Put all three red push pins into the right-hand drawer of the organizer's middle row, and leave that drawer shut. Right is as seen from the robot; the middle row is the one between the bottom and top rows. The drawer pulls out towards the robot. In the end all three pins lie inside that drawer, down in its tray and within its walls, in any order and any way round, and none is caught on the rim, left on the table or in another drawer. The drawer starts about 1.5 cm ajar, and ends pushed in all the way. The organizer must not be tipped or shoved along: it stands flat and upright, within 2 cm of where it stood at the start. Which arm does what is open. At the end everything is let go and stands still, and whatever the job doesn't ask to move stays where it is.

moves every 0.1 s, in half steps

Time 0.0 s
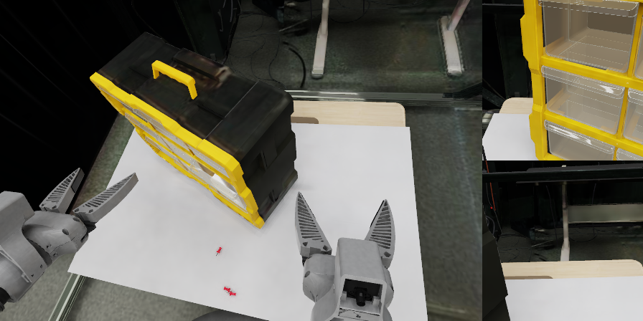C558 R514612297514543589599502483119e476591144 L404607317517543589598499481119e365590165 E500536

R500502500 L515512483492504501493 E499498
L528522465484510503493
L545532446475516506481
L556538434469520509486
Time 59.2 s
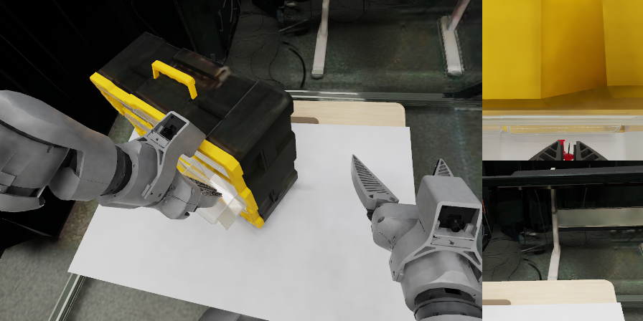C558 R538612313514543589599502483119e501591159 L458620306521595525577500436007e408503219 E500536

L504504497
L502502498
hold
hold
L502502500500498500513
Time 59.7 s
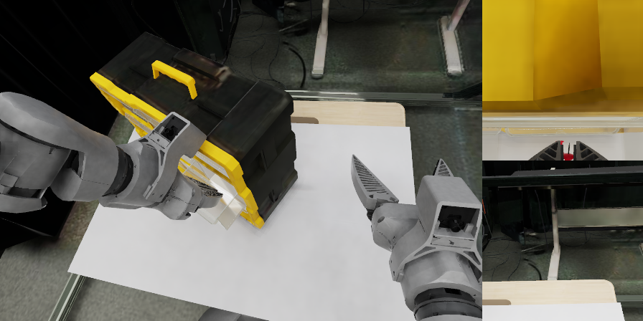C558 R538612313514543589599502483119e501591159 L458620306521595525577500436010e408503219 E500536

L502500498500498500513
L502500498500500500508
hold
hold
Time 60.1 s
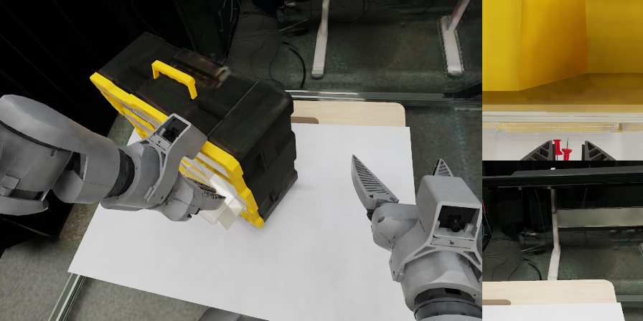C558 R538612313514543589599502483119e501591159 L458621305521595524577500436019e408503219 E500536

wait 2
L498474500
L498452498
L495418497
L493400493
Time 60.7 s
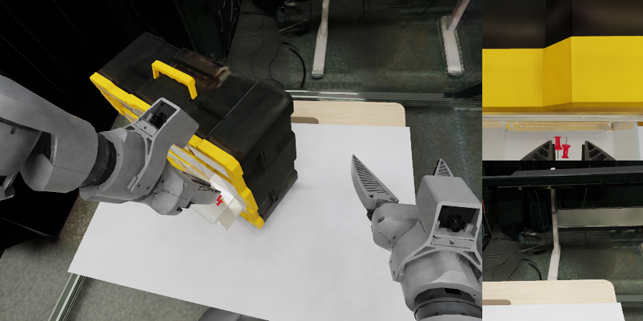C558 R538612313514543589599502483119e501591159 L458610304521595524577500436019e403497218 E500536

L476406480507500495500
L457422463514500489500
L440460456522498484495e293478466
L440490456523498480495e303512453
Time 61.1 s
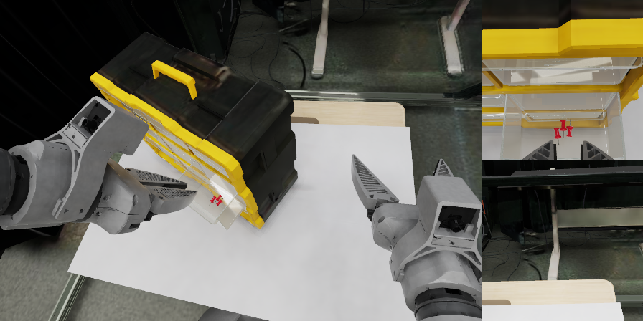C558 R538612313514543589599502483119e501591159 L452598299526591533576501436017e380489215 E500536

L452508457515498483500
L463530472515498483500
L472552478520500484500
L474558476514498485500
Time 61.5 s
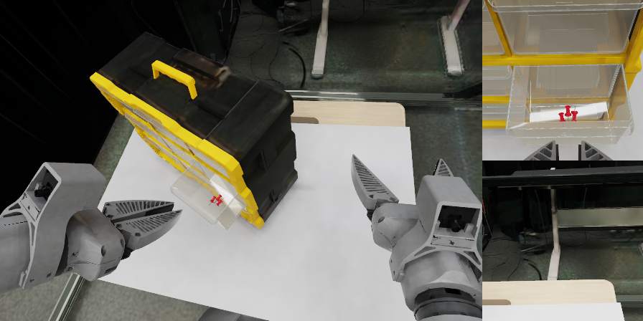C558 R538612313514543589599502483119e501591159 L445604292538580546577501436014e354498206 E500536

L487548484508498488500
L493544493507500493500
L499540494505500495500
L499534494503500495500
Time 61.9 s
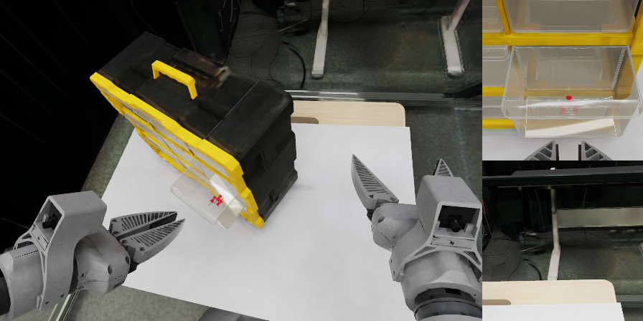C558 R538612313514543589599502483119e501591159 L444611291542575551577500436014e349504204 E500536

L499526494
L497522494502500498500
L499520496e493520497
L499522496502500498500
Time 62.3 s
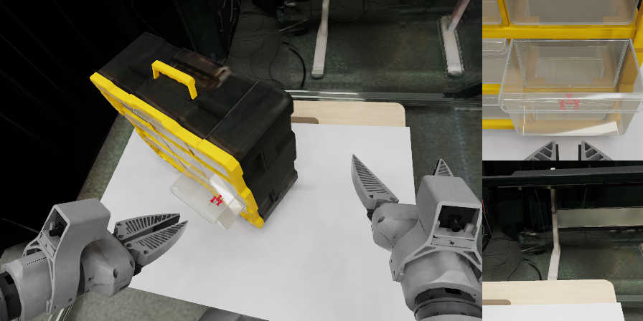C558 R538612313514543589599502483119e501591159 L444614292543574552577500436014e347507203 E500536

L497524494
L499522494502500500500
L499512496
L497508494
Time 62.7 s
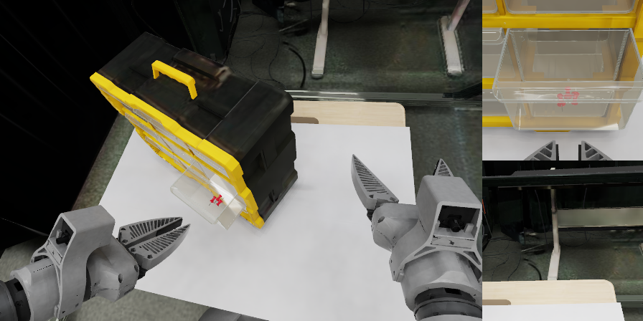C558 R538612313514543589599502483119e501591159 L444617291544573553577500436014e347510203 E500536

L498504498
L498504498
L498504498
L498504498
L500504498
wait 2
